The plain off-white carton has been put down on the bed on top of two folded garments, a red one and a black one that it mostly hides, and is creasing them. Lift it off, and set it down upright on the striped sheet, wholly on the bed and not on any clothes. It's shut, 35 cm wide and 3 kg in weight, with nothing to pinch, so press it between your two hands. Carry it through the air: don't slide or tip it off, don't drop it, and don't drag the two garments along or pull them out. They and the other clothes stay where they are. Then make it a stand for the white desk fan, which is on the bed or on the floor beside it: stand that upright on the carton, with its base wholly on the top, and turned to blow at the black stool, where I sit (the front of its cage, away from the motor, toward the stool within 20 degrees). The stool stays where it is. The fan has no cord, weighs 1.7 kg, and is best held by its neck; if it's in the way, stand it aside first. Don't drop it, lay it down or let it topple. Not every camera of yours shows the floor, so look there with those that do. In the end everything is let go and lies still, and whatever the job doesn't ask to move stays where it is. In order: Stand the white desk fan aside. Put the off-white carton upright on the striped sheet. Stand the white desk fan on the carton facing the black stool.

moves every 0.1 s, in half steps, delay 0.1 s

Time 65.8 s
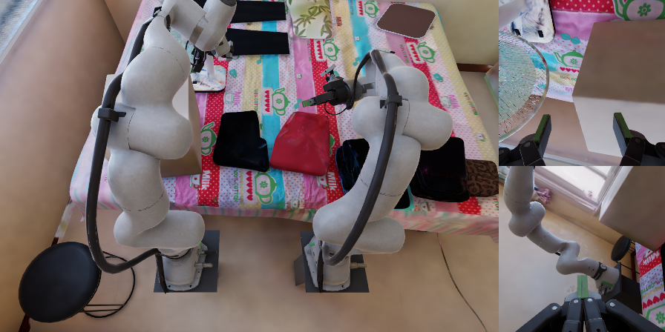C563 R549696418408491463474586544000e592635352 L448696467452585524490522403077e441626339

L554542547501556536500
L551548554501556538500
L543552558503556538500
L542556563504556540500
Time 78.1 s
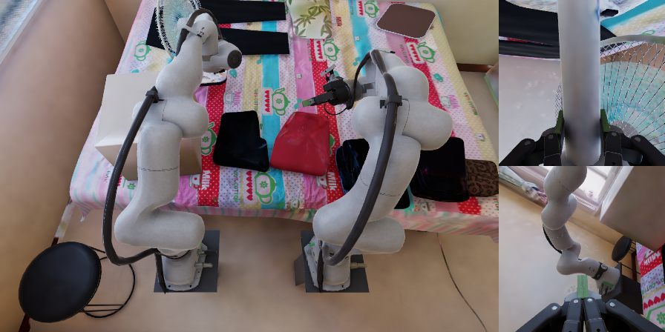C563 R549696418408491462474586544000e592635352 L447719532456540581412500452043e442662373

L502504504
L504504502
hold
hold
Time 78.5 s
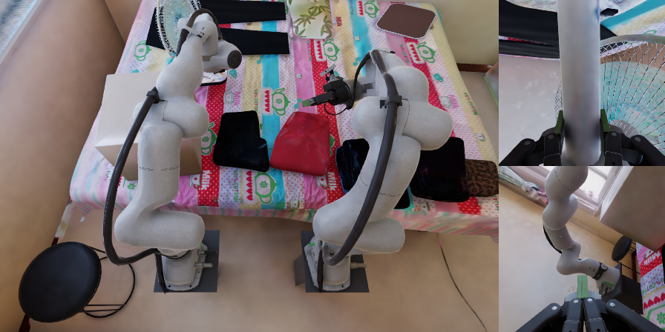C563 R549696418408491462474586544000e592635352 L447720532456540581412500453043e442663374

hold
L500496500
hold
hold
hold
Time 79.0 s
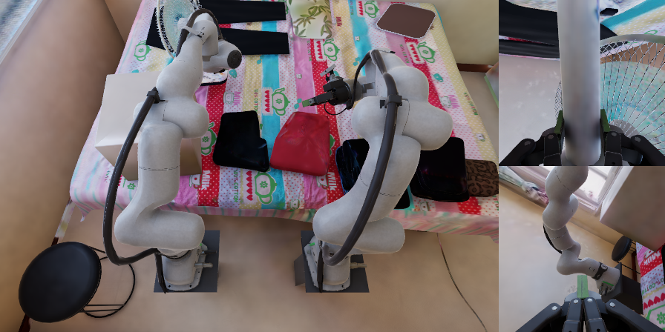C563 R549696418408491462474586544000e592635352 L447719533457540581412500453043e442663374

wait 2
L496482496500498502490
L492466495
L483434491500494502490
L475408488500492502490
L464378481498490502490
L458360476496488500490
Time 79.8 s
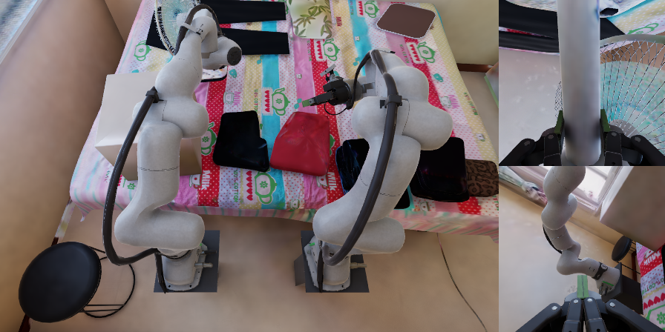C563 R549696418408491463474586544000e592635352 L446710533455537581413502451043e442660372

L453352468494486501490
L453354464492486501490
L454360458490486501490
L458366454490486501490
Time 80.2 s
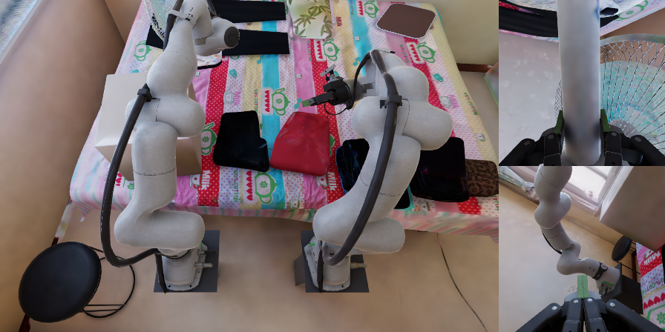C563 R549696418408491463474586544000e592635352 L440686531450536579416502446043e440652368

L459372449490484499490
L461376447492484499490
L463378441492482499490
L462380439492482499490
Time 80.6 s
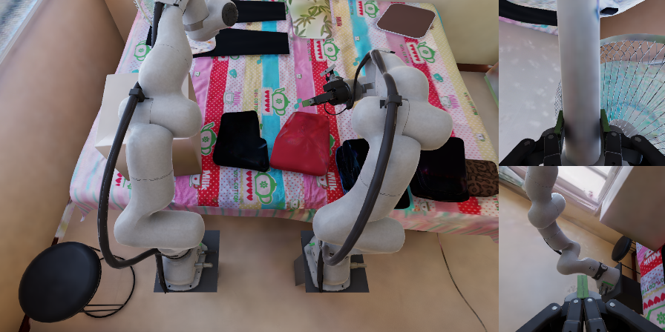C563 R549696418408491462474586544000e592635352 L434665525443536574421502438043e440646363

L460384429490478499490
L459388423490478499490
L460398411490474501490
L461406403490472501490
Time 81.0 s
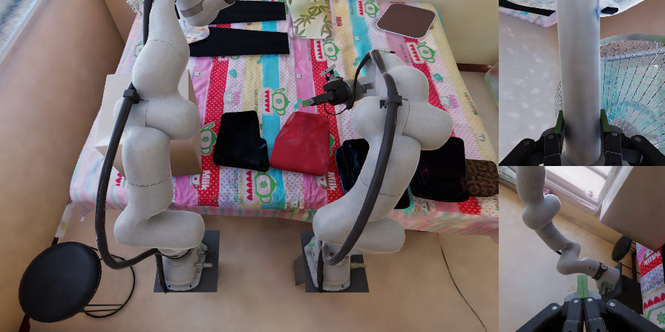C563 R549696418408491463474586544000e592635352 L426644513432537564432503426043e441639357

L467430402490472501490
L471450404490474501490
L476466412490476501490
L474486412490476501490
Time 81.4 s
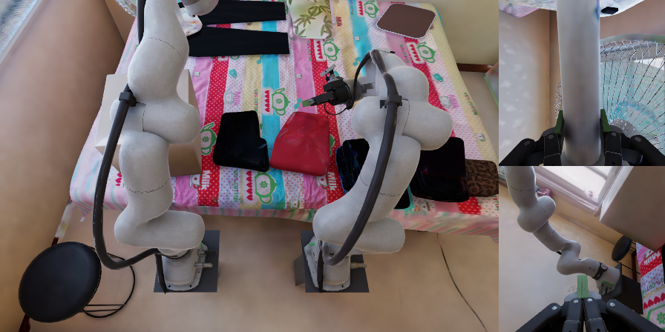C563 R549696418408491463474586544000e592635352 L421633501424537553444503417043e442635353

L472498408492476499490
L471506404492474501490
L471516400492474501490
L471522396492474501490
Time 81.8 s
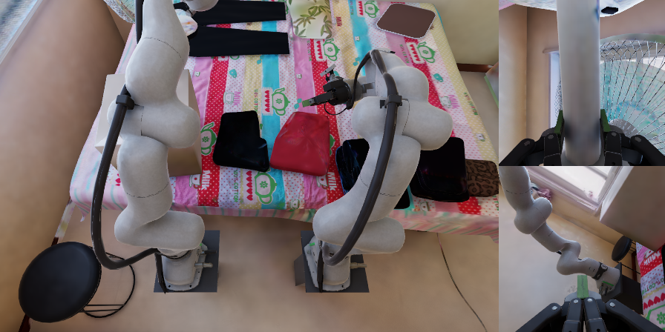C563 R549696418408491463474586544000e592635352 L416630489417538541457503410043e442632348

L471526396492474501490
L471532394492474503490
L468534392492472503490
L471536394492474503490
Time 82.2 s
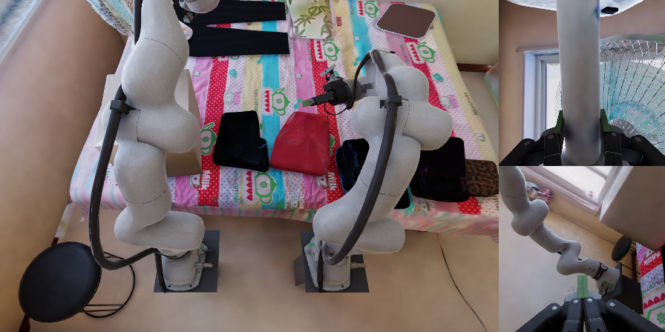C563 R549696418408491463474586544000e592635352 L411631475412539527472504404043e442629343

L470538392492474503490
L470538392490474503490
L470538392490474503490
L470538392490474503490
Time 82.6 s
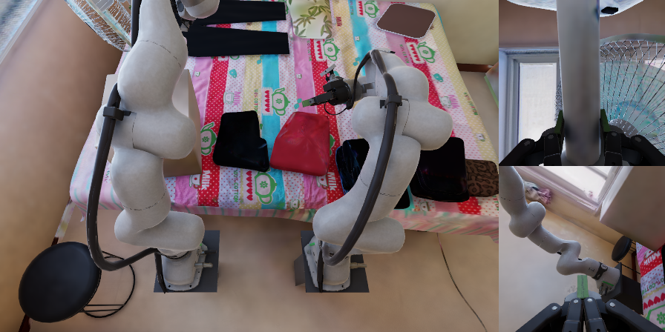C563 R549696418408491463474586544000e592635352 L406634461409539513488504401043e442626338

L470536392490472503490
L472534392490472501490
L475530398490474501490
L478528410490478501490
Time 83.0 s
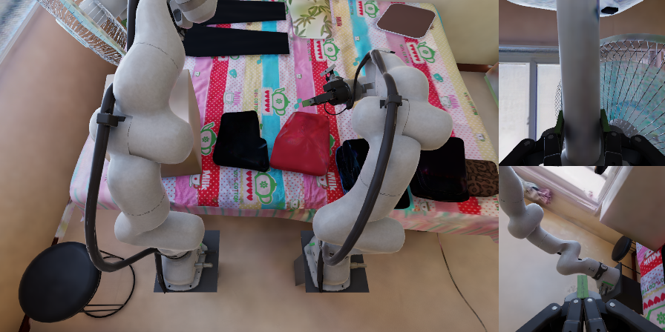C563 R549696418408491463474586544000e592635352 L401637448408540497505504400043e441624334

L483524421490484503490
L486522433490488503490
L493520448488492501490
L496518454488494501490
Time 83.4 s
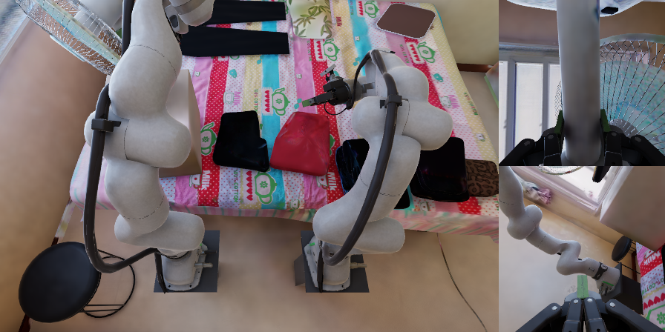C563 R549696418408491463474586544000e592635352 L398638439409540489514505401043e440622331

L496518460488494501490
L497516462488494501490
L497516462488496501490
L497516464488496501490
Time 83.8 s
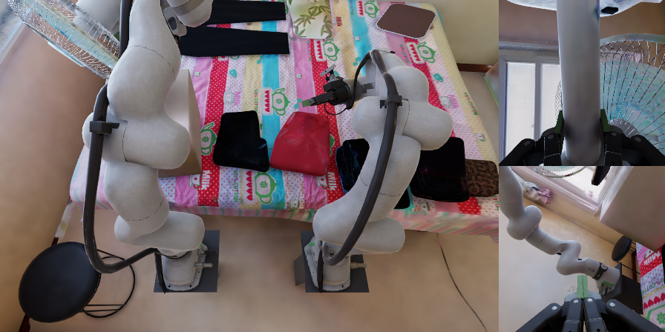C563 R549696418408491463474586544000e592635352 L396639436409540485518505402043e440622330

L497516462488496501490
L499516464488496499490
L501516470488498499490
L502516476488500499490
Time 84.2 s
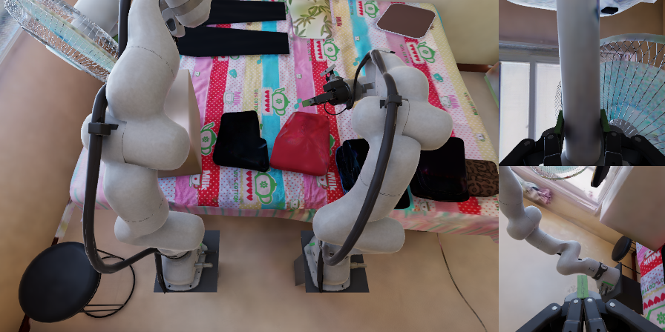C563 R549696418408491463474586544000e592635352 L396639433410540483521504402043e440622329

L504514480490502501490
L504514482488502501490
L505514484490502501490
L505508488492502501490
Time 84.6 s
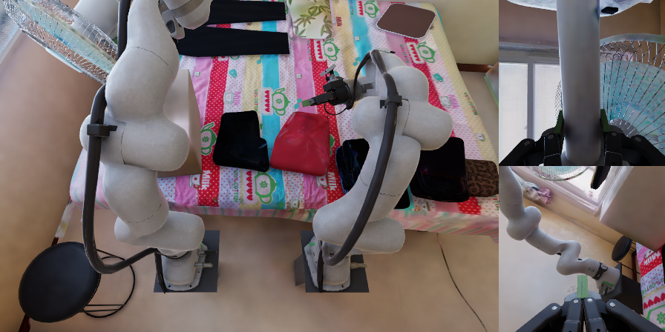C563 R549696418408491463474586544000e592635352 L395640432410539482521502402043e440621328

L503502494494502501490
L502496498
L500494500
L498494502
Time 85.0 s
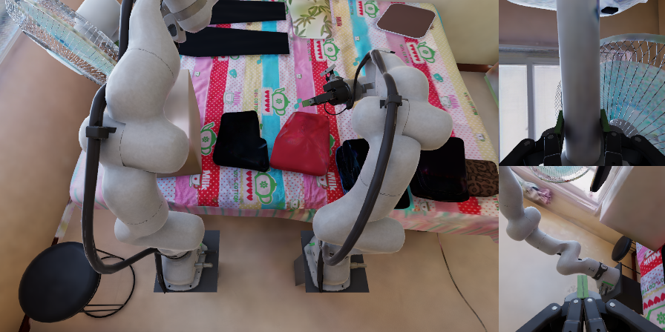C563 R549696418408491463474586544000e592635352 L396641430410539482520500402043e440621327

L496496502
L496498502
L496500504
L498500504
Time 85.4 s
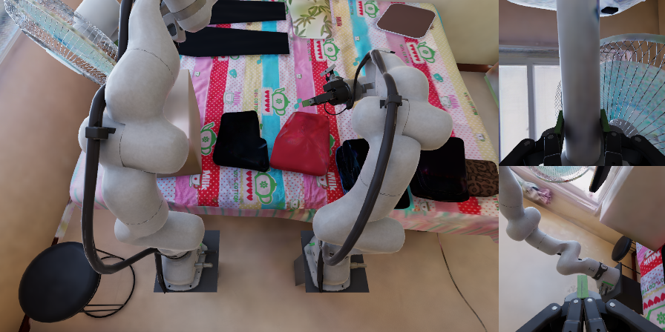C563 R549696418408491463474586544000e592635352 L396641430410539481520500402043e440621327

L498500504
L500500504
L500500504
L494508505
L488516503
L478528502
L472538500
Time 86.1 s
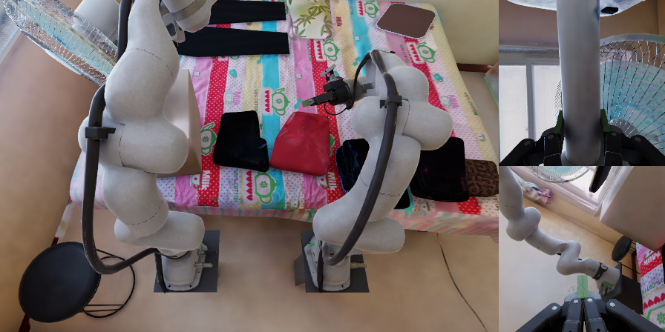C563 R549696418408491463474586544000e592635352 L395642430410539480521499402043e439621327

L468546501
L468550501
L470552499
L473552494506502499490
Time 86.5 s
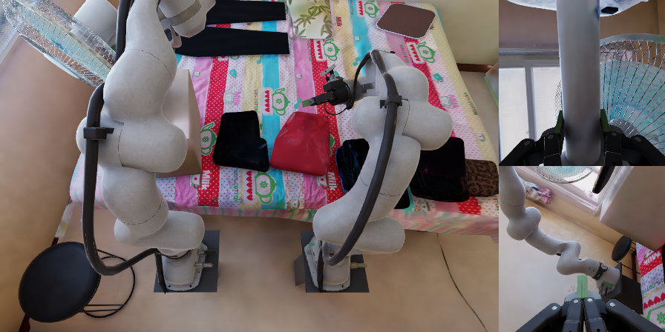C563 R549696418408491463474586544000e592635352 L391647431410538480521497402043e439621327

L485554493506502499490
L493554491506502499490
L509548491507500505490
L521542490507500511490
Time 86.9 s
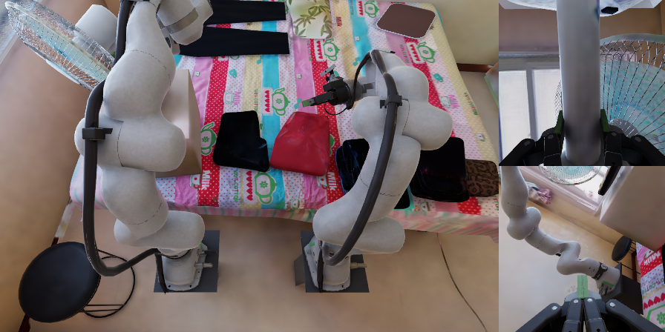C563 R549696418408491463474586544000e592635352 L389654431409537480520497402043e438621327

L521528492505500510490
L526524494505500512490
L524526494505498512490
L522526494505498514490
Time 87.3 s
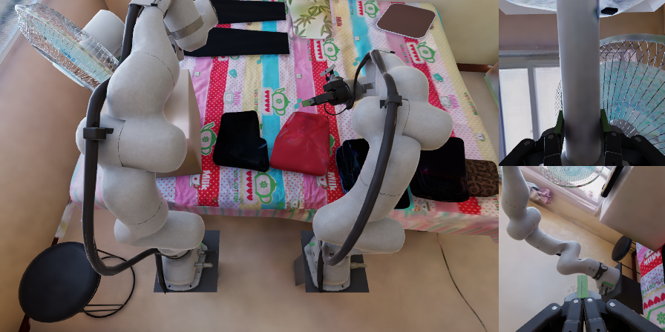C563 R549696418408491463474586544000e592635352 L392657431407533482518497402043e439621327

L520528496505498514490
L518528496505496514490
L518530496505496512490
L516530499505496512490
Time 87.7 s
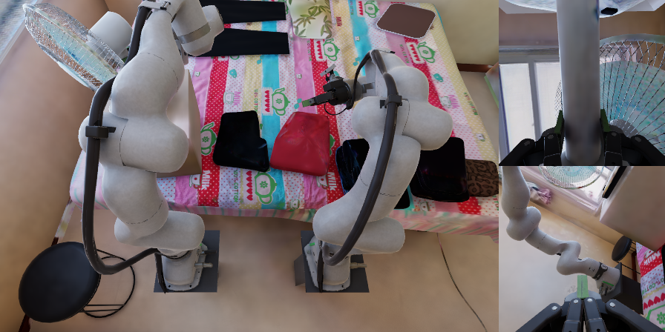C563 R549696418408491463474586544000e592635352 L394658431406528482518498402043e440621328

L514528497505496510490
L510526497507496507490
L506524495507496505490
L503524494506496503490
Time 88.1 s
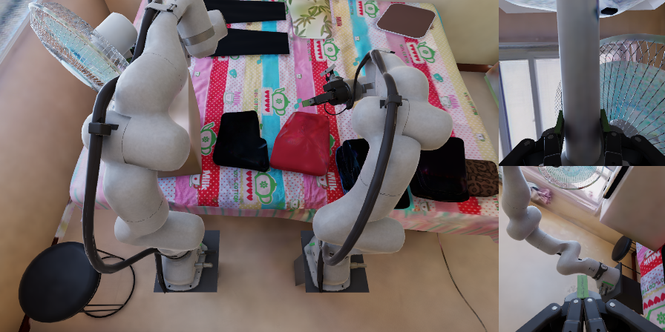C563 R549696418408491463474586544000e592635352 L396658431405525482518497402043e440622329

L503522494506496503490
L503522494506496503490
L503522494506496503490
L501522494506496501490
L502522496506496499490
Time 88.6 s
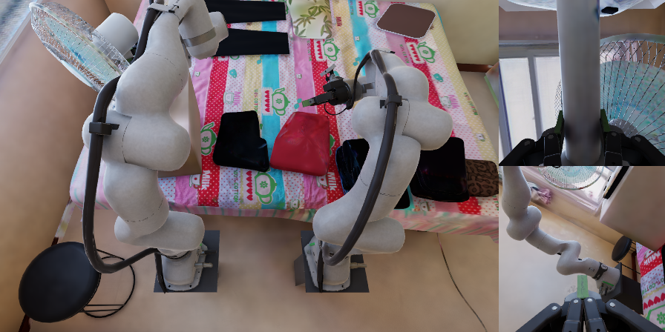C563 R549696418408491463474586544000e592635352 L396658431404523482518498402043e440622329

L502522496506496497490
L502522496504496498490
L502522496
L502522496
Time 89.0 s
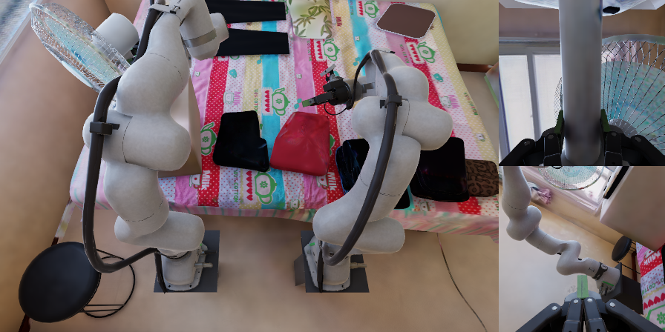C563 R549696418408491463474586544000e592635352 L396659431404523482519501402043e440622330

L502522498
L502522498
L502522498
L500522498500498496540
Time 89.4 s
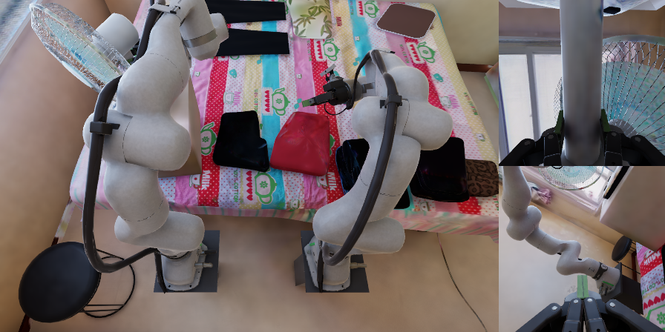C563 R549696418408491463474586544000e592635352 L396659431404523482519501402043e440622330

L500522498500500496540
L500522498498500496540
L502520500493502495540
L502514504492504495530
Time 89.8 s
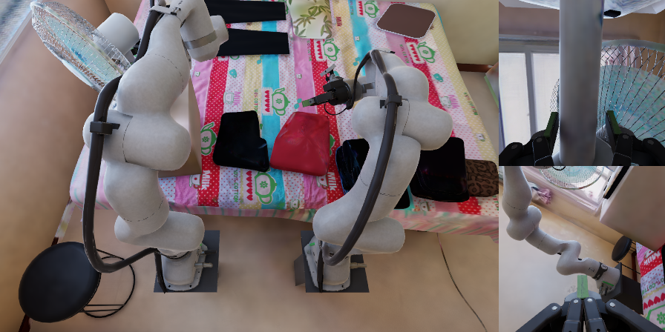C563 R549696418408491463474586544000e592635352 L396661430404522481520503402075e440622330

L501508506492504495520
L501504508492504497511
L501502510492506497500
L515500513494504499500
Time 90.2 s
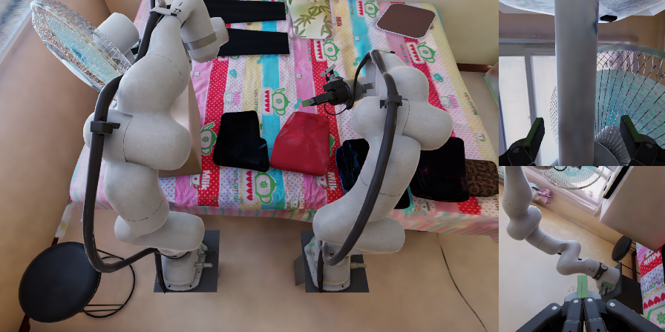C563 R549696418408491463474586544000e592635352 L396662430405523481520500402091e441622330

L529500513496504498500
L558500519
L580498521
L596494524
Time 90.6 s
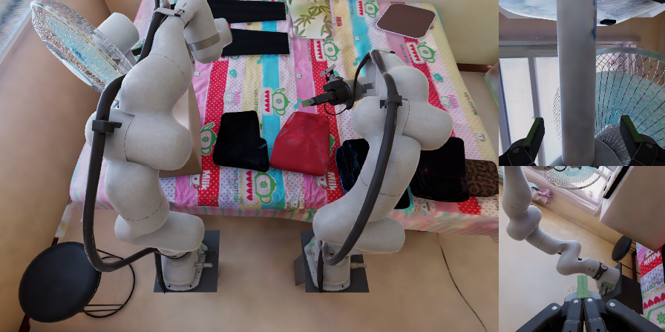C563 R549696418408491463474586544000e592635352 L401663432404523483517499402091e442623331

L601494525
L593494526
L566496522
L554498519
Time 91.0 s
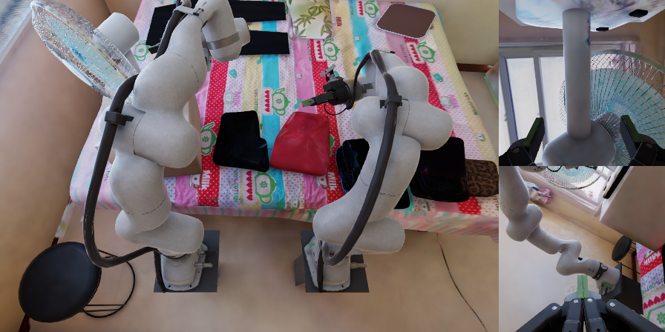C563 R549696418408491463474586544000e592635352 L416662434404522484516498401091e446625336

L546498516500494498500
L543498514
L541496514
L537496513
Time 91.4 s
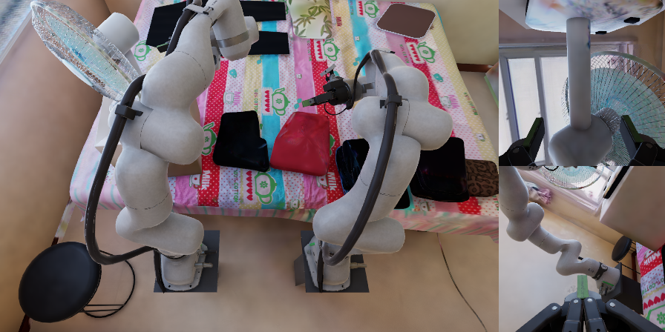C563 R549696418408491463474586544000e592635352 L421662436404522484516498401091e448627339

L531496511
L527496510
L525496508
L523496508
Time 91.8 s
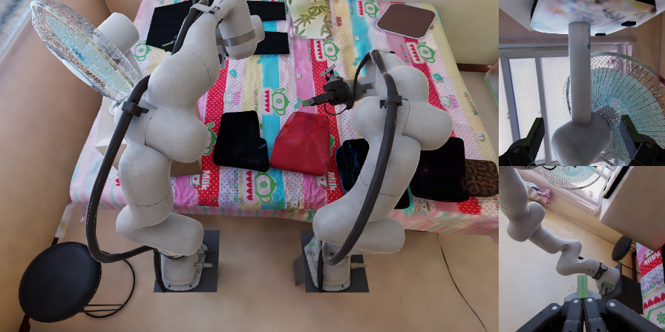C563 R549696418408491463474586544000e592635352 L425662437404522483517498401091e450629341

L523496506
L517496507
L510496505
L506496503
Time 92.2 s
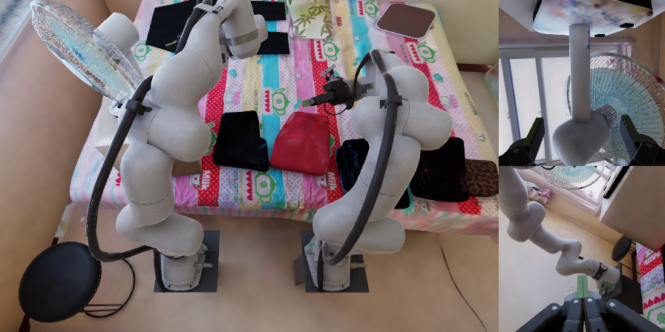C563 R549696418408491463474586544000e592635352 L427662437404522483517498401091e451630342

L504496504
L504496502
L504496502
L504496502
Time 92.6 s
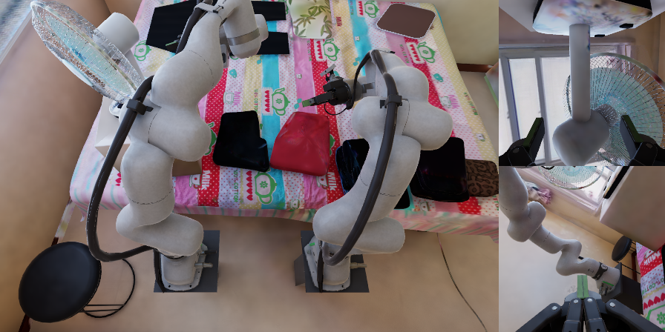C563 R549696418408491463474586544000e592635352 L428662437404522483518499402091e451630343

L502498504
hold
hold
hold
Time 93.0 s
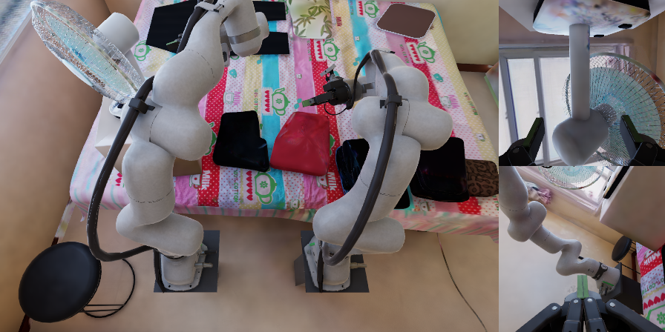C563 R549696418408491463474586544000e592635352 L428662437404523482518499402091e451631344

hold
hold
hold
hold
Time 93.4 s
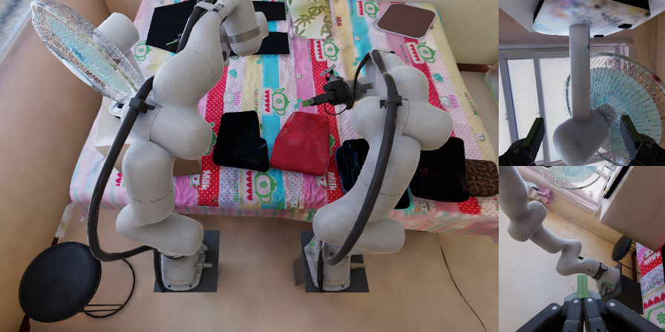C563 R549696418408491463474586544000e592635352 L428662438404523481519498402091e451631344

hold
hold
R500500500500500500540
R500500500500500500540
R500500500500500500540
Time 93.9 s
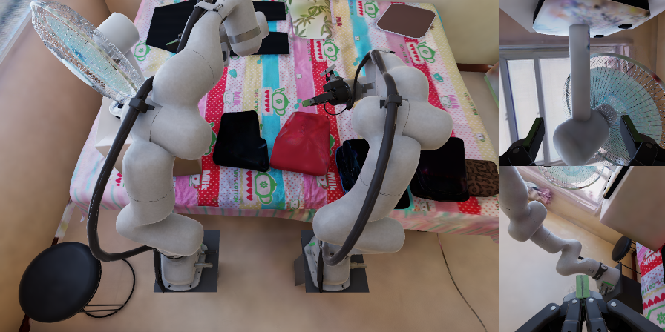C563 R549696418408491463474586544017e592635352 L428662438404523481519498402091e451631344

R500500500500500500540
R500500500500500500540
R500500500500500500540
R500500500500500500540
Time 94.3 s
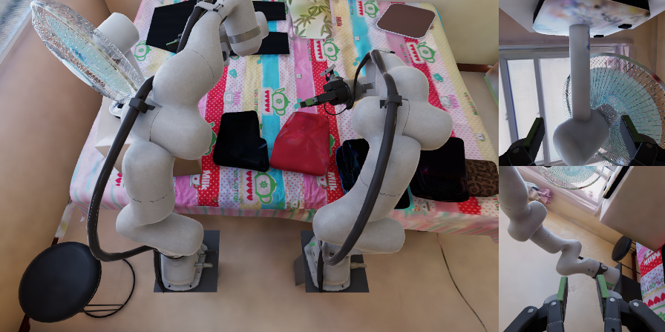C563 R549696418408491463474586544049e592635352 L428662438404523481519498402091e451631344

R500500500500500500540
R500500500500500500533
R500500500500500500524
R500500500500500500515
